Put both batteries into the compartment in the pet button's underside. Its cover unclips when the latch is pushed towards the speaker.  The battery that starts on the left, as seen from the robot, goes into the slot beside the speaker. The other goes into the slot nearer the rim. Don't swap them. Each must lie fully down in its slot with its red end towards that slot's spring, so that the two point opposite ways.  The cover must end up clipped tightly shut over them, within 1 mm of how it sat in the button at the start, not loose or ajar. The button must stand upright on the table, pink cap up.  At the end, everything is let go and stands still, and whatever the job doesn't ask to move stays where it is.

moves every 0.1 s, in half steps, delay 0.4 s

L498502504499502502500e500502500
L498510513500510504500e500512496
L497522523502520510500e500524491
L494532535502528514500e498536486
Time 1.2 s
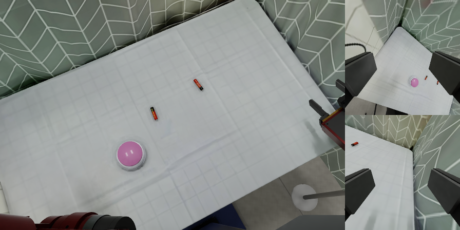C571 R606686327458537583579471553078e665652208 L401633272477585548551469580078e454629239

L497544546500536518500e498544481
L504554554501542521500e499554475
L515566559505548521500e501562467
L526576560507554521500e505568460
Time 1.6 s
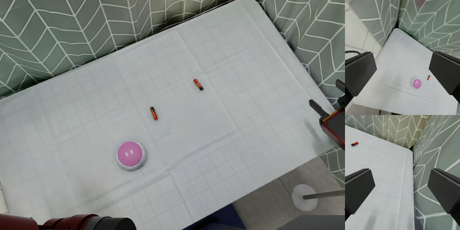C571 R606686327458537583579471553078e665652208 L400636276477583551561471574078e454632237

L539582560509558522500e505570453
L556588557513560520500e508574444
L572592549516560517500e510574436
L586592539521558515500e514574427
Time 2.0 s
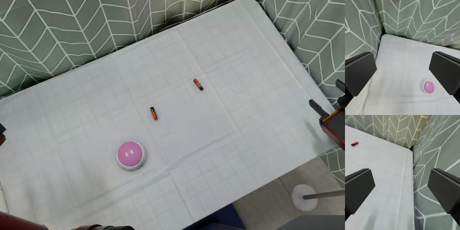C571 R606686327458537583579471553078e665652208 L402647289484577561586481547078e454644231

L598590527524554510500e519570418
L606586511527548504500e522564412
L609578497530542502500e524558407
L609570483532536498500e527550402
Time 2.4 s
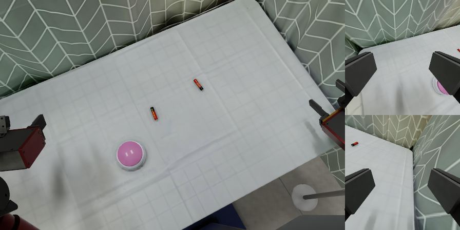C571 R606686327458537583579471553078e665652208 L415663302504567574600493501078e456659219

L604560471531528496500e525542401
L595552463530518490500e526534399
L582544456528512489500e527524402
L568538449524504488500e527516406
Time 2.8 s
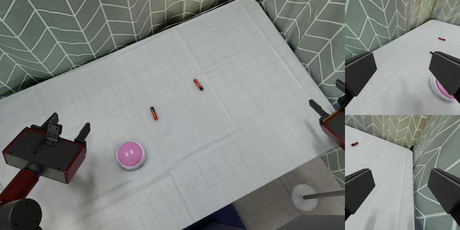C571 R606686327458537583579471553078e665652208 L438678305529548583594502466078e460671201

L555534449520498487500e526508408
L541532449515494487500e524502416
L531530451511490487500e522498424
L522528455507488490500e519494431
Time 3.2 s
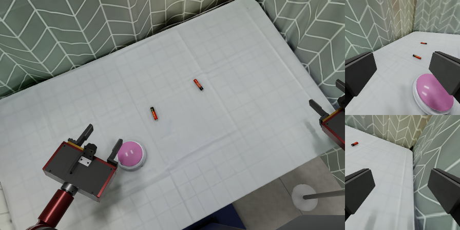C571 R606686327458537583579471553078e665652208 L457687298542524588589506456078e465678181

L516528459504490491500e515494443
L511524465502490492500e513492455
L505518476500492496500e510494467
L505510485e505496480
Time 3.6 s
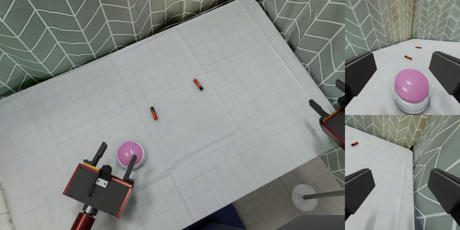C571 R606686327458537583579471553078e665652208 L464692288537510592592504462078e470678164

L501504494e502498492
hold
hold
hold
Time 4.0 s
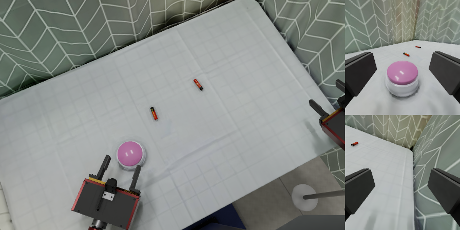C571 R606686327458537583579471553078e665652208 L466696282532507595595500468078e473677156

hold
L502506510500498500494
L503510521500498500494
L503508521
L504508522
L506512523
L508512524
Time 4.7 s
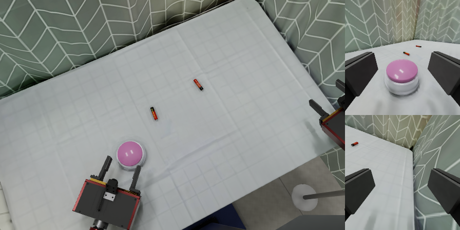C571 R606686327458537583579471553078e665652208 L466697283531507595595500469074e473677156

L506510519
L505512516
L506516519
L505514516
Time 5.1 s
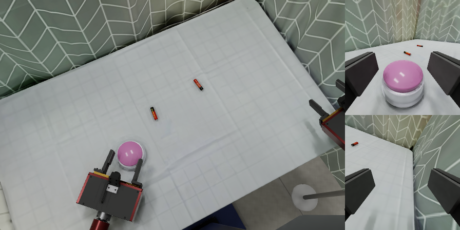C571 R606686327458537583579471553078e665652208 L468699288531507595595500469072e472678160

L502510510
L500508504
L502508501
L500504500
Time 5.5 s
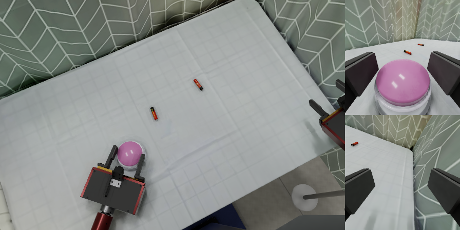C571 R606686327458537583579471553078e665652208 L469702291531507595595500469072e471678164

hold
L500500500500500500460
L500500500500500500460
L500500500500500500460
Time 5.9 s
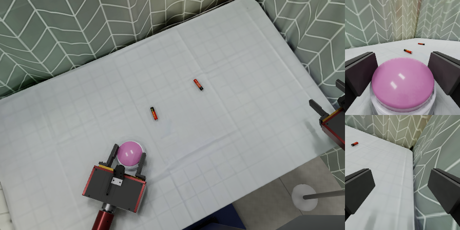C571 R606686327458537583579471553078e665652208 L469704292531507595595500469072e470678165

L500500500500500500460
L500502500500500500460
L500492500
L500482500
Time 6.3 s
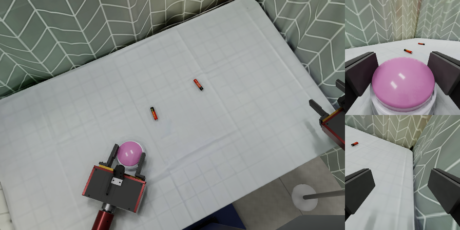C571 R606686327458537583579471553078e665652208 L469704292531507595595500469071e470678165

L502454501
L502430501
L503420499
L500420500
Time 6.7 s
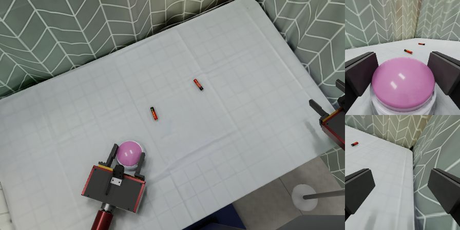C571 R606686327458537583579471553078e665652208 L469703292531507595595501469071e471678165

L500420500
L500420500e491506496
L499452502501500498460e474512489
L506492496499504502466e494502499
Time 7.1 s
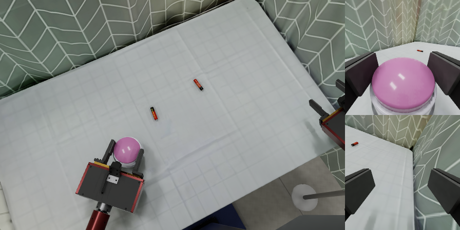C571 R606686327458537583579471553078e665652208 L469689292531507595595501469070e476677164

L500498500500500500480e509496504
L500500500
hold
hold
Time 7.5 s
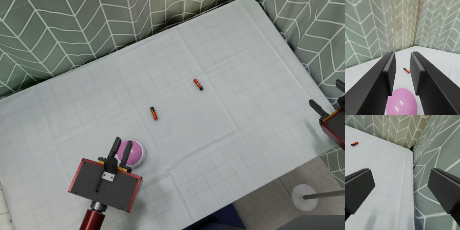C571 R606686327458537583579471553078e665652208 L469677292532507595595500468010e476677164

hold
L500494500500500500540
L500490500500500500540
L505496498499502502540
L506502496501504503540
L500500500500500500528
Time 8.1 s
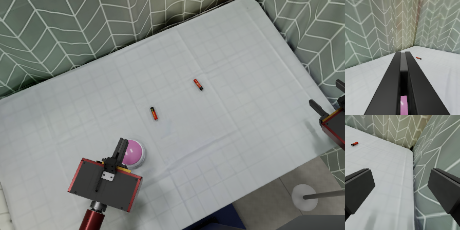C571 R606686327458537583579471553078e665652208 L469677292531506595595500469007e475677164

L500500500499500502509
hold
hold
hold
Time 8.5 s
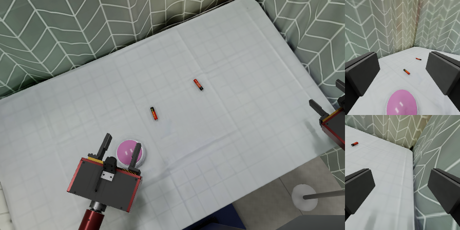C571 R606686327458537583579471553078e665652208 L469676292532506595595500468072e466680161

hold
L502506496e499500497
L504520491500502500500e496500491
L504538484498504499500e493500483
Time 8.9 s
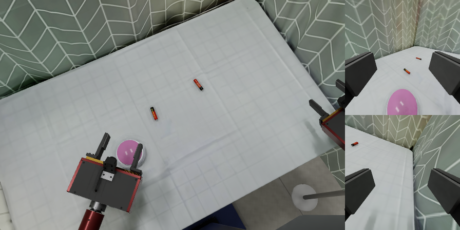C571 R606686327458537583579471553078e665652208 L469676292532507595595500468077e466680160

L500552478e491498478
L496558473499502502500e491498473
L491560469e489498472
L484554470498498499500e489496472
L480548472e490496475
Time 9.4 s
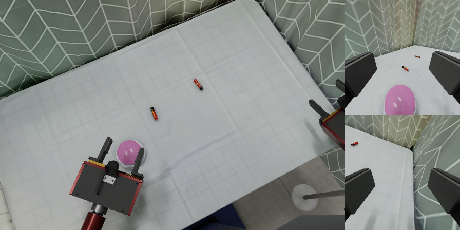C571 R606686327458537583579471553078e665652208 L470681290533506594594500467077e465680158

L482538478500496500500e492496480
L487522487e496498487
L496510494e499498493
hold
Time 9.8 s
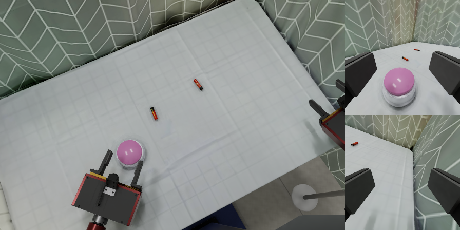C571 R606686327458537583579471553078e665652208 L468692284533507594594500467077e463679153

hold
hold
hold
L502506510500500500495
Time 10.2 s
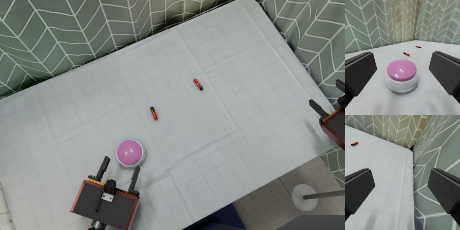C571 R606686327458537583579471553078e665652208 L466696282532507595595500468077e462679151

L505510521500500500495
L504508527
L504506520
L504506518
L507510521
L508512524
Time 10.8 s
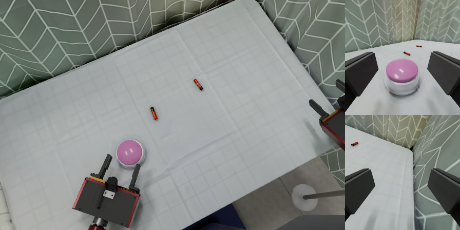C571 R606686327458537583579471553078e665652208 L466698284532507595595500468073e462679153

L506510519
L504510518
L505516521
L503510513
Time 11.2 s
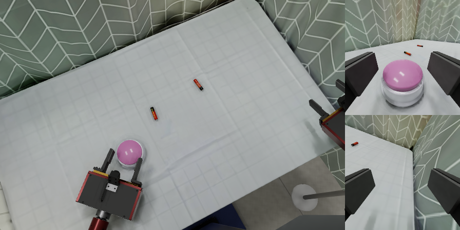C571 R606686327458537583579471553078e665652208 L467700288532507595595500468073e461680157

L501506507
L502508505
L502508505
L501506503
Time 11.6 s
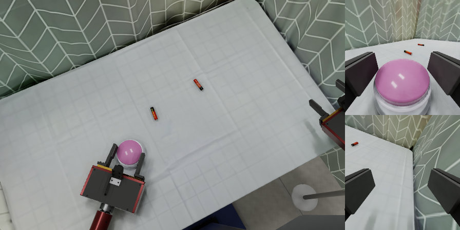C571 R606686327458537583579471553078e665652208 L469703292532507595595500468073e461680161

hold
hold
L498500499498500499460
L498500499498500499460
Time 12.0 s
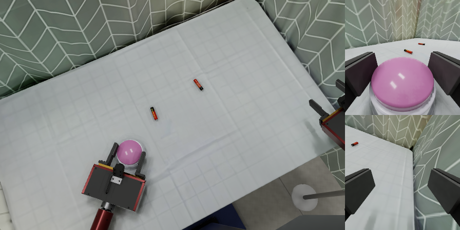C571 R606686327458537583579471553078e665652208 L469704293532507595595500468073e460680163

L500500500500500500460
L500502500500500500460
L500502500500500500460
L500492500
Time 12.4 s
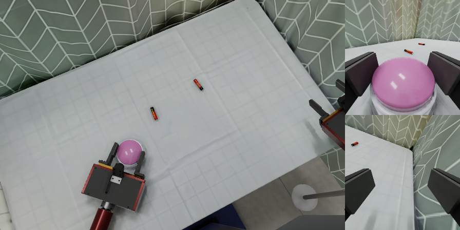C571 R606686327458537583579471553078e665652208 L469704293532507595595500468070e460680163

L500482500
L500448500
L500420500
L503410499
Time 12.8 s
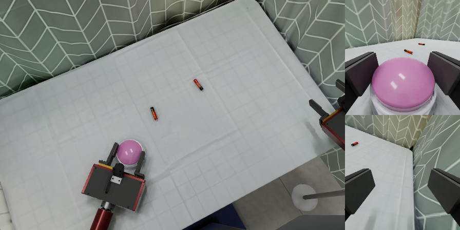C571 R606686327458537583579471553078e665652208 L469704293532507595595500468070e461680163

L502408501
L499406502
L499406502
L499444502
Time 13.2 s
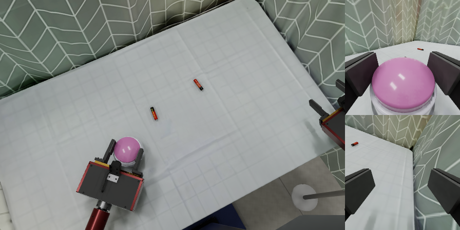C571 R606686327458537583579471553078e665652208 L469692293532508594595500468070e464680161

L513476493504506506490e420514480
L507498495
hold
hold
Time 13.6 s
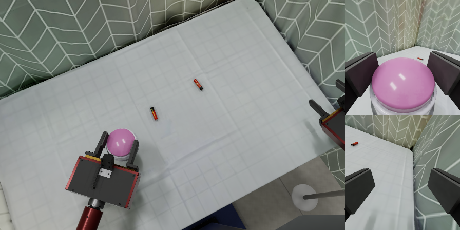C571 R606686327458537583579471553078e665652208 L468675294530507595595498470070e467680162

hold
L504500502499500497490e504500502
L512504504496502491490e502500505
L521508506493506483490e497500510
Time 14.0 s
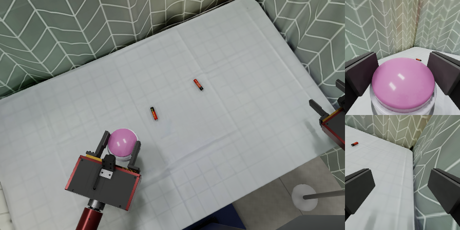C571 R606686327458537583579471553078e665652208 L469673293532507595595500468070e458681160

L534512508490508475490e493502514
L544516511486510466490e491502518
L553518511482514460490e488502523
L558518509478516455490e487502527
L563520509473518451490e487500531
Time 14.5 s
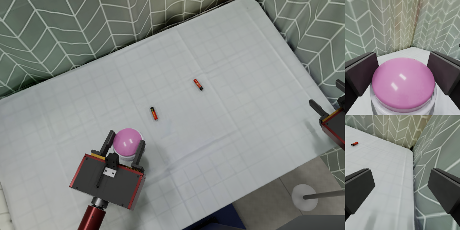C571 R606686327458537583579471553078e665652208 L473675294535508593593490466070e457681162

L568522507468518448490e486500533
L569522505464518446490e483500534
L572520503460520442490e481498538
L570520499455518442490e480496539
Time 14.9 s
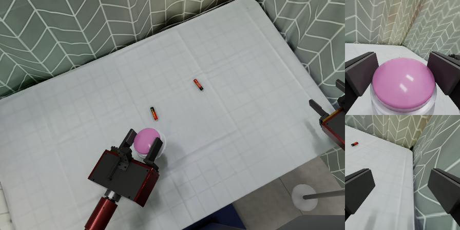C571 R606686327458537583579471553078e665652208 L485679296548508587580455461070e455682166

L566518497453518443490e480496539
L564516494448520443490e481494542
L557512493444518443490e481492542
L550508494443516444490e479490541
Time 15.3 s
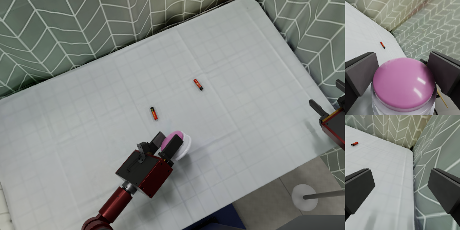C571 R606686327458537583579471553078e665652208 L500684296563508577546416471070e452681174

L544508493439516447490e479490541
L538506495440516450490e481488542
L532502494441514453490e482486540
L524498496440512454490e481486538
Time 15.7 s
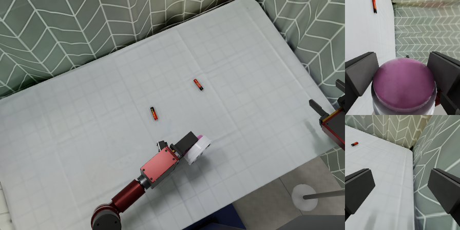C571 R606686327458537583579471553078e665652208 L513687294576506564502400507070e448680182

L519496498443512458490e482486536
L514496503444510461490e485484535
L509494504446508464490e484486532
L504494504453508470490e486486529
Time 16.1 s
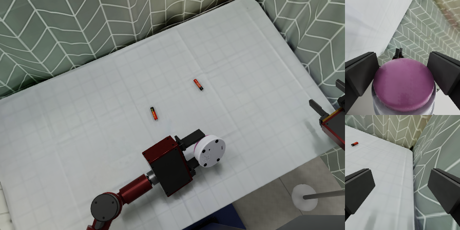C571 R606686327458537583579471553078e665652208 L522688293585502553469421552070e444678191

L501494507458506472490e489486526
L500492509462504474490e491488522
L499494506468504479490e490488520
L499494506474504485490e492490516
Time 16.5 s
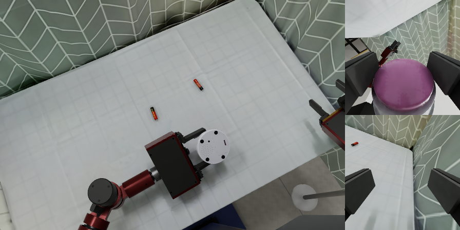C571 R606686327458537583579471553078e665652208 L524687293588497547456461581070e440675197

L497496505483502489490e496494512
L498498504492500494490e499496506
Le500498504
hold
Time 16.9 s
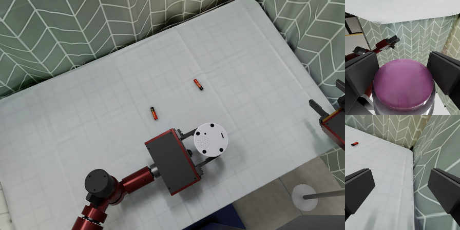C571 R606686327458537583579471553078e665652208 L524686294589494545454493589070e438672201

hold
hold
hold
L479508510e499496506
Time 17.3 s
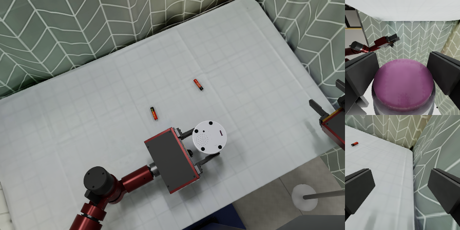C571 R606686327458537583579471553078e665652208 L524686294589493545455500589070e438672203

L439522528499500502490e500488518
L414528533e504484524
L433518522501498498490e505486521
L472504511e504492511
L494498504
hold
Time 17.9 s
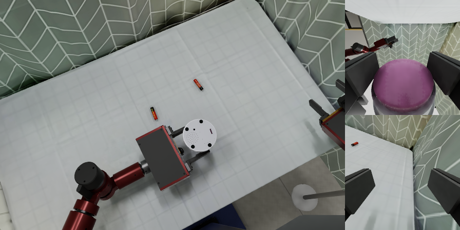C571 R606686327458537583579471553078e665652208 L516689297589494544455500590070e438670205

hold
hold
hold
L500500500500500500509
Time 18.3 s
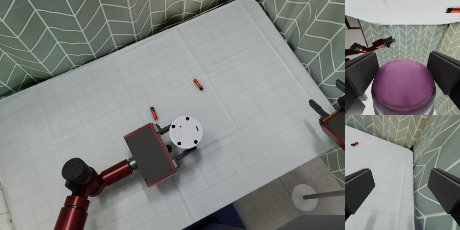C571 R606686327458537583579471553078e665652208 L510691299589493545455500589070e438669207

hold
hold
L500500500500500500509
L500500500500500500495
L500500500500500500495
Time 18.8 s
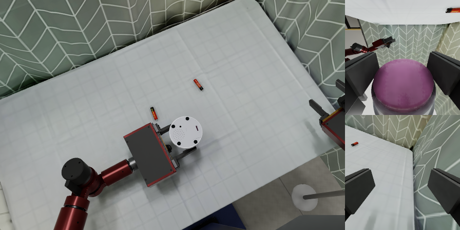C571 R606686327458537583579471553078e665652208 L510691299589493545455500589071e438669206

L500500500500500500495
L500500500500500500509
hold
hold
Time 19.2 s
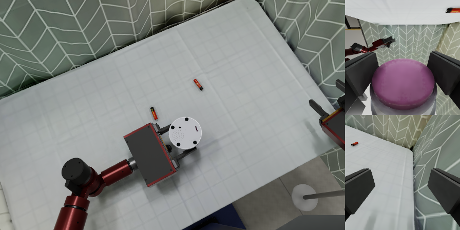C571 R606686327458537583579471553078e665652208 L510691299589493545455500589071e438669206

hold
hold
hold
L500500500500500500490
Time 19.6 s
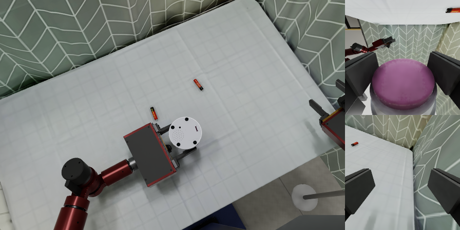C571 R606686327458537583579471553078e665652208 L510691299589493545455500589071e438669206

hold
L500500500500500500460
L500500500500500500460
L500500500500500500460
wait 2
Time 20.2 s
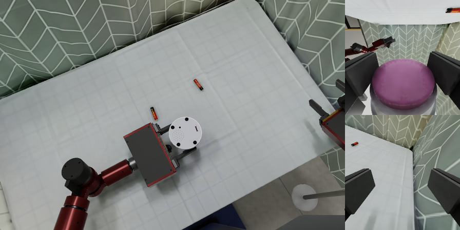C571 R606686327458537583579471553078e665652208 L510691299589493545455500589070e438669206

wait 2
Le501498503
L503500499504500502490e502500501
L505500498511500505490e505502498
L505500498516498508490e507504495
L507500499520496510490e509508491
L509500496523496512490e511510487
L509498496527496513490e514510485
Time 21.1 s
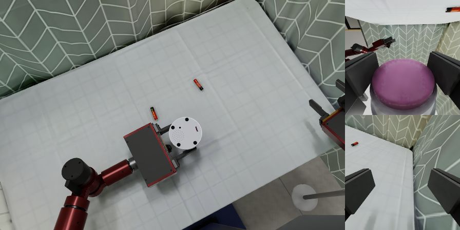C571 R606686327458537583579471553078e665652208 L510691299589493545455497589070e438669206

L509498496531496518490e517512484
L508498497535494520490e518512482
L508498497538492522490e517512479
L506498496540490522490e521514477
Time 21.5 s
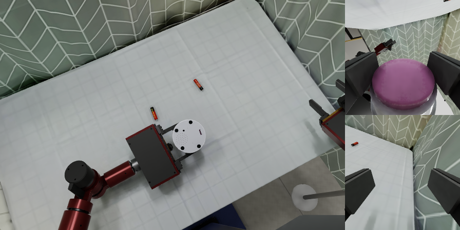C571 R606686327458537583579471553078e665652208 L512691298589493546454478586070e440671204

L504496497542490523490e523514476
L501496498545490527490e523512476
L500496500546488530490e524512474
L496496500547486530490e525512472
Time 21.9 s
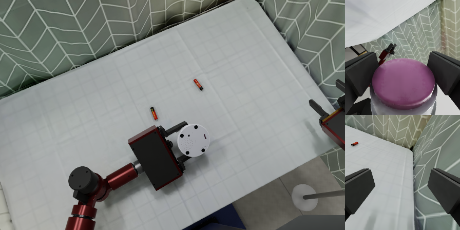C571 R606686327458537583579471553078e665652208 L513690298587494549456448573070e444673200

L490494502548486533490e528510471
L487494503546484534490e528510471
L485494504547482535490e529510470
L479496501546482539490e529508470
